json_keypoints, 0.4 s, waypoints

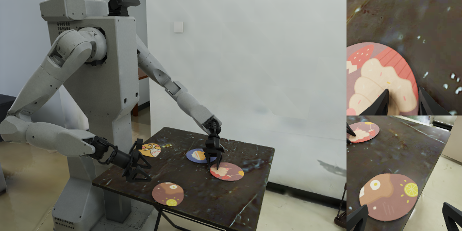R 388 -354 133, 78 35 -52, 41 -91 0, 89. L 582 -37 15, 16 -71 -69, -98 -7 -16, 35. Camera 766 -1130 677, -32 89 -34, 94 34 0
{"right": {"points": [294.7, -395.6, 195.7, 366.1, -304.1, 133.2, 410.5, -404.0, 133.1]}, "left": {"points": [562.5, 47.5, 97.1, 554.6, -39.3, 10.2, 608.8, -35.6, 19.0]}}

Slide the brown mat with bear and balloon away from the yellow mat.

{"right": {"points": [296.0, -399.3, 198.2, 368.0, -308.9, 134.8, 411.7, -409.1, 135.7]}, "left": {"points": [619.0, 51.2, 98.7, 612.9, -34.3, 10.4, 666.0, -30.2, 19.2]}}
